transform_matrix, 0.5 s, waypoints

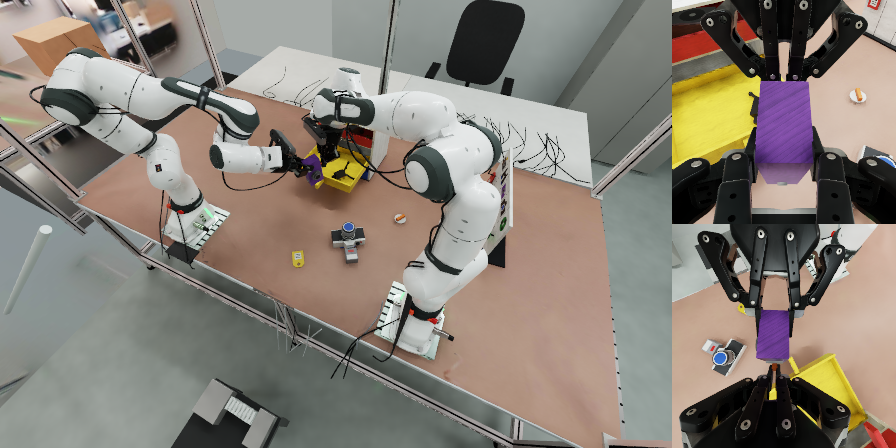R 283 4 307, -21 18 -96, 51 86 5, 8. L 224 37 334, 73 -42 -53, -52 -86 -3, 37. Camera -466 -403 1069, 53 25 -81, 43 -90 0
right matrix: -0.833 0.510 -0.214 0.283 0.478 0.859 0.183 0.004 0.277 0.050 -0.960 0.307; gripper: 0.008
left matrix: 0.445 -0.515 0.732 0.224 -0.295 -0.857 -0.423 0.037 0.846 -0.027 -0.533 0.334; gripper: 0.037

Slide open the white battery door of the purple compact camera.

right matrix: -0.832 0.515 -0.206 0.284 0.485 0.856 0.179 0.004 0.269 0.049 -0.962 0.311; gripper: 0.000
left matrix: 0.451 -0.512 0.731 0.224 -0.295 -0.859 -0.419 0.039 0.842 -0.027 -0.538 0.332; gripper: 0.000
